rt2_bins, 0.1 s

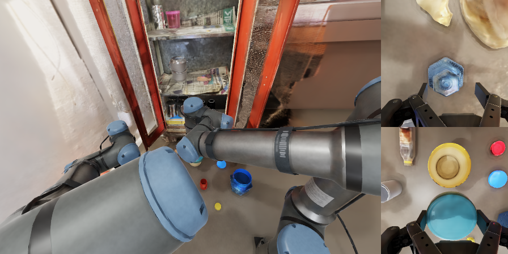R 350 46 153, 0 0 -100, 17 -98 0, 81. L 287 343 85, 0 -1 -100, 51 86 -1, 79. Camera -112 -9 744, 75 12 -65, 11 -99 -6

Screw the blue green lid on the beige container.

0 131 129 128 128 128 128 137 128 128 128 128 128 128 26
